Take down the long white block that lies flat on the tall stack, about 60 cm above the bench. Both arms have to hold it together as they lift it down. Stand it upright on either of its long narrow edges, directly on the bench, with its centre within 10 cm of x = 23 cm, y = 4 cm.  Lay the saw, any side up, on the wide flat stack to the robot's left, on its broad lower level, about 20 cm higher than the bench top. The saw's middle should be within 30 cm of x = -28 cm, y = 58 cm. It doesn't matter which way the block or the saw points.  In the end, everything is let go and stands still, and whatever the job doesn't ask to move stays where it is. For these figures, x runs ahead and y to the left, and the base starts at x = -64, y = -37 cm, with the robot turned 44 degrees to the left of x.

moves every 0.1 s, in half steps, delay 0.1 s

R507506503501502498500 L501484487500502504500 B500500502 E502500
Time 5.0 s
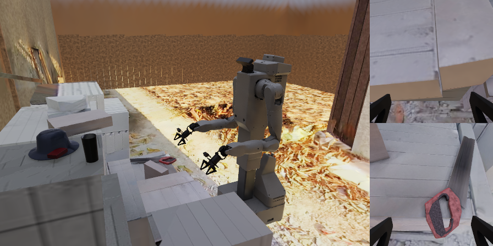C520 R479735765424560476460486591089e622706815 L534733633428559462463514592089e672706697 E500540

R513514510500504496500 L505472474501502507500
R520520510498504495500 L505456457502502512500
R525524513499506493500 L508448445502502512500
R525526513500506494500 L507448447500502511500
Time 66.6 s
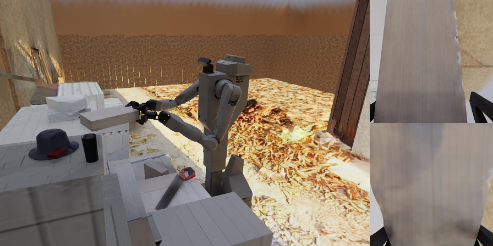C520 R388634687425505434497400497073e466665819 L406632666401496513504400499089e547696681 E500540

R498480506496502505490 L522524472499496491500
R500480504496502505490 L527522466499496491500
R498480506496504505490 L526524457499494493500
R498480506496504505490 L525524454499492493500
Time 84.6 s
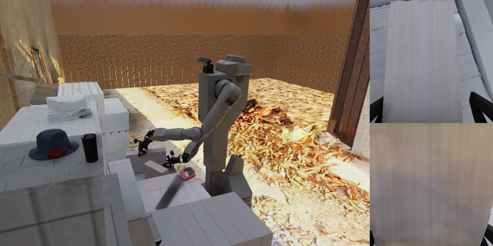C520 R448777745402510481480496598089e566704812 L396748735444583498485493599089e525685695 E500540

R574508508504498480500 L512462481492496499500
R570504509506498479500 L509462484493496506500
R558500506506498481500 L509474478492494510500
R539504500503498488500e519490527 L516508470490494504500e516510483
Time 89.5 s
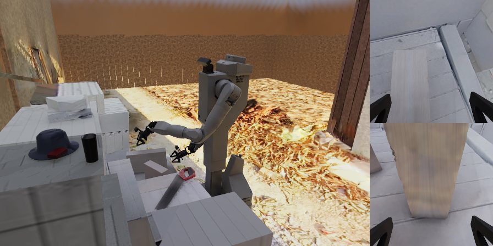C520 R468770748410540482478496598089e578698832 L394723739431572501489488599089e528686690 E500540

L511530478491494494500
L510528476493494495500
L510528476493494495500
L510528476493494497500
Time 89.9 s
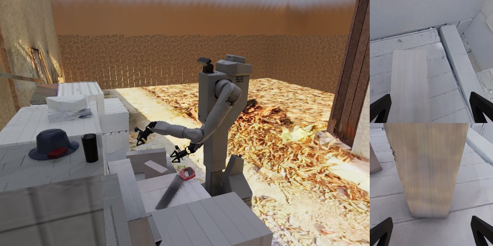C520 R468770748410540482478496598089e578697832 L394723739431572501489488599089e528686690 E500540

L510528476493494497500
L510530474491494494500
L512530477491494494500
L509528478493494495500
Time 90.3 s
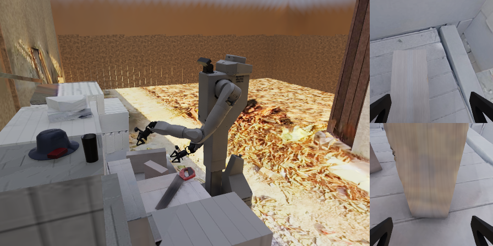C520 R468770748410540482478496598089e578697832 L394723739431572501489488599089e528686690 E500540

L510528476493494495500
L510528476493494495500
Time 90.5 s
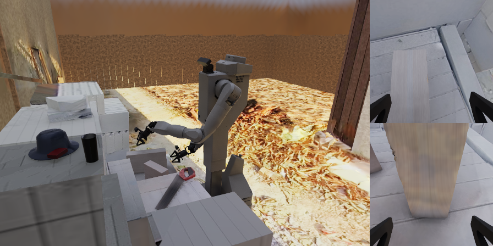C520 R468770748410540482478496598089e578697832 L394723739431572501489488599089e528686690 E500540

done
